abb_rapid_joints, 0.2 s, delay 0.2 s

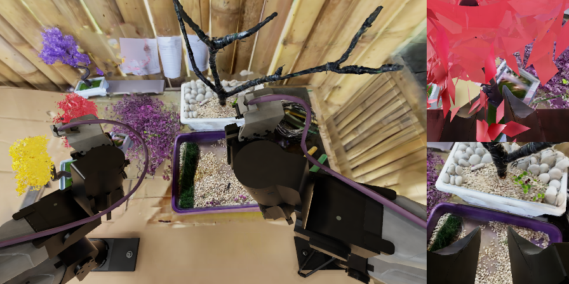R joints 65 72 46 -2 46 20, 250 -43 192, 91 25 -32, 27 -96 1, 31. L joints -38 53 17 3 -61 -22, 261 287 113, 86 44 -26, 42 -90 -11, 15. Camera 66 6 547, 42 0 -91, -1 -100 -1
T_ROB_R: MoveAbsJ [64.9,72.1,46.5,-1.8,46.3,20.2], vmax, fine, tool0;
T_ROB_R: g_MoveTo 30.5;
T_ROB_L: MoveAbsJ [-37.6,53.2,17.4,3.3,-60.9,-22.4], vmax, fine, tool0;
T_ROB_L: g_MoveTo 15.2;

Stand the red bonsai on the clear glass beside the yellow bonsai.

T_ROB_R: g_MoveTo 31.0;
T_ROB_L: MoveAbsJ [-38.6,51.1,15.1,2.5,-61.7,-23.6], vmax, fine, tool0;
T_ROB_L: g_MoveTo 0.0;
